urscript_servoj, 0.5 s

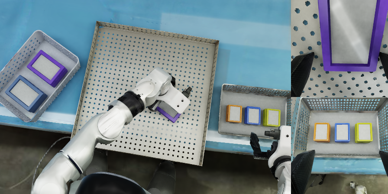R joints 11 -86 -25 -2 71 56 23, 270 -340 140, 61 12 -78, 16 -99 -3, 85. L joints -86 -6 -91 78 -19 5 -68, 322 -44 20, -5 -13 -99, -91 41 -1, 84. Camera 135 -35 966, 19 5 -98, 25 -97 0
servoj([0.1875, -1.5032, -0.4289, -0.0266, 1.2357, 0.9696, 0.3934]) # right
rq_move(1) # right
servoj([-1.5016, -0.0970, -1.5838, 1.3691, -0.3298, 0.0889, -1.1938]) # left
rq_move(2) # left

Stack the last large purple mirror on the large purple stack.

rq_move(0) # right
servoj([-1.4849, -0.0792, -1.5310, 1.3273, -0.2724, 0.1135, -1.1917]) # left
rq_move(100) # left
